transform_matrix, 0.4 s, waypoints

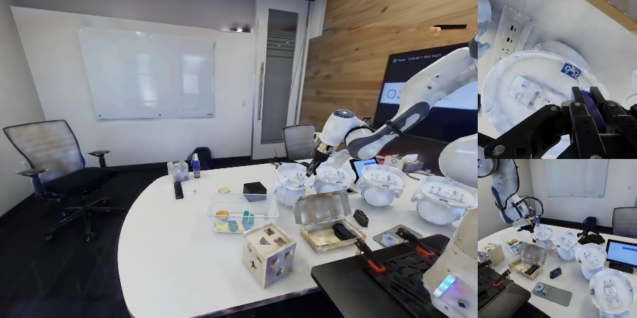R 580 29 263, 41 -1 -91, -44 87 -21, 14. Camera -150 634 655, 89 -29 -35, -29 -96 3
matrix: -0.799 -0.443 0.406 0.580 -0.490 0.872 -0.013 0.029 -0.348 -0.210 -0.914 0.263; gripper: 0.014

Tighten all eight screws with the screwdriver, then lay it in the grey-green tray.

matrix: -0.774 -0.486 0.406 0.580 -0.535 0.845 -0.008 0.022 -0.339 -0.224 -0.914 0.264; gripper: 0.000
